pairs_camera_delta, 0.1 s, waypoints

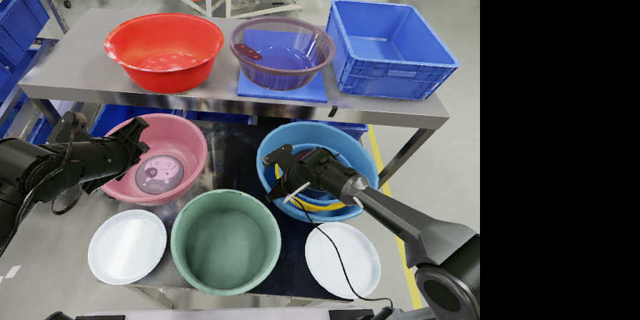R 131 72 691, -7 27 96, -84 50 -20, 21. L -204 -13 498, 16 -11 98, -66 72 19, 18. Camera 701, 4 -60 -80

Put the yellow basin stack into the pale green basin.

R: position x=+1 y=-21 z=-21 rotation rx=+2.4 ry=-1.7 rz=-0.8 grip=-21 | L: position x=+0 y=+1 z=+0 rotation rx=-0.3 ry=+0.2 rz=+0.5 grip=+1
